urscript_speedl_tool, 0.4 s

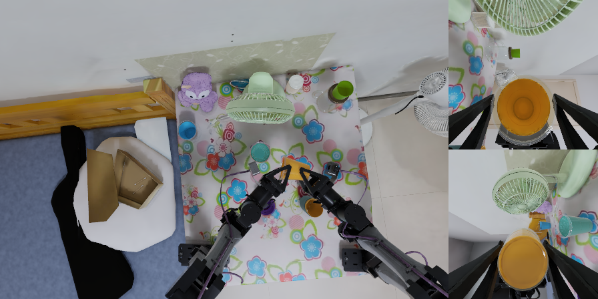R 185 839 -8, -72 2 70, 1 100 -2, 63. L 134 840 -1, 67 2 74, 1 -100 1, 89. Camera 1057, -7 99 7, 100 7 0

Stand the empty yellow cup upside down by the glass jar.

speedl(in_tool([0.076, 0.002, -0.048, -0.04, 0.01, -0.04]), a=5) # right
rq_move(80) # right
speedl(in_tool([-0.001, -0.006, -0.091, 0.01, -0.02, 0.02]), a=5) # left
rq_move(0) # left
